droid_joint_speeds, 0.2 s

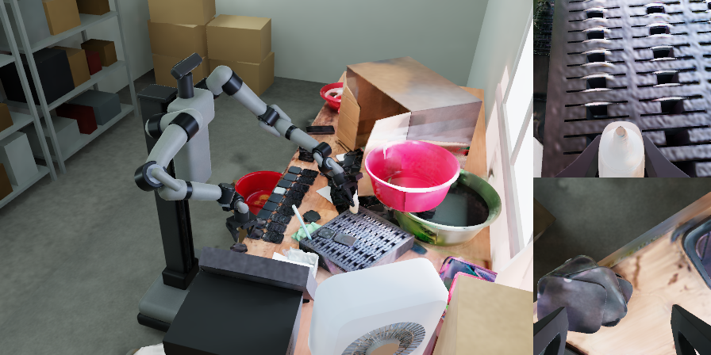R joints -23 77 -58 -133 -51 -5 -65, 278 -190 53, 0 -1 -100, 55 84 -1, 60. L joints -38 15 -34 -62 32 30 -11, 658 79 118, 65 -40 -65, -52 -85 0, 21. Camera 829 -1456 1272, -28 78 -56, 94 34 0

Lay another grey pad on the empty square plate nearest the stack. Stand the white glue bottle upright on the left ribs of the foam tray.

[-0.14, 0.10, -0.14, 0.05, 0.12, 0.10, 0.14, 0.33, 0.01, -0.04, 0.01, 0.08, -0.05, -0.05, -0.03, 0.84]
